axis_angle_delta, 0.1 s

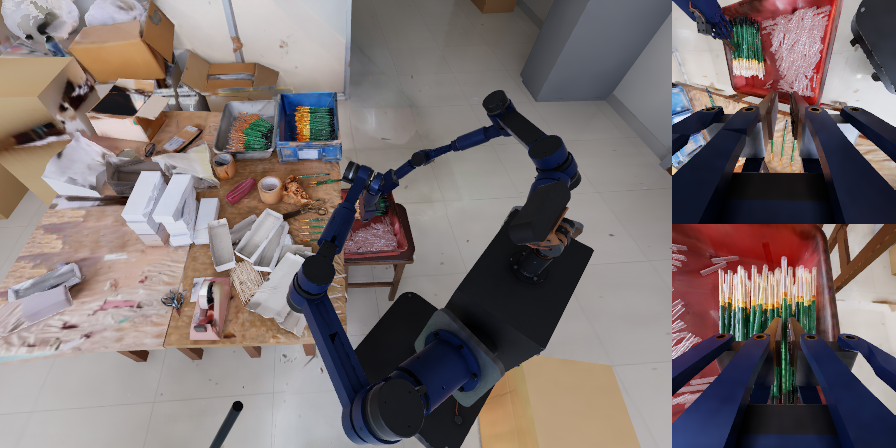R 628 -388 -134, 49 30 -82, 69 -71 14, 5. L 467 -110 103, 28 -24 -93, -71 60 -37, 13. Camera 23 523 1077, 41 -44 -80, -74 -67 -1

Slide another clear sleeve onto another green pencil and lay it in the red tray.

right position: 0.0 0.0 -0.3; rotation: -0.14 0.89 -0.44 0.2; gripper: 0.3
left position: 0.0 0.0 0.0; gripper: 1.5
